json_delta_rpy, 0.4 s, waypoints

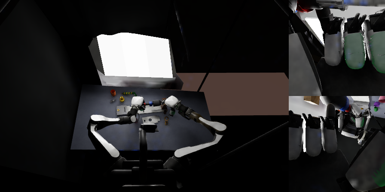R 448 -171 120, -11 56 -82, -86 -47 -21, 91, tips 25 133 70, 28 15 79, 19 75 5, 35 73 -7, 50 72 -24. L 506 15 88, 29 -81 -50, 93 12 35, 25, tips 38 -103 66, 38 -52 68, 19 -76 8, 34 -74 -5, 46 -74 -24. Camera -182 24 1294, 54 -1 -84, 0 -100 1

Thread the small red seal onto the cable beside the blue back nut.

{"right": {"position": {"x": -0.1, "y": -0.1, "z": -0.1}, "grip": 1.00, "thumb": {"thumb_x": 0.0, "thumb_y": -0.3, "thumb_z": 0.1}, "index": {"index_x": 0.1, "index_y": 0.5, "index_z": 0.0}, "ring": {"ring_x": 0.0, "ring_y": 0.0, "ring_z": 0.1}}, "left": {"position": {"x": 1.8, "y": -19.5, "z": -0.5}, "rotation": {"roll": -0.5, "pitch": 0.4, "yaw": -1.3}, "grip": 0.00, "thumb": {"thumb_x": 0.0, "thumb_y": -0.1, "thumb_z": 0.0}, "index": {"index_x": 0.0, "index_y": 0.1, "index_z": 0.0}, "little": {"little_x": -0.1, "little_y": 0.0, "little_z": -0.1}}}
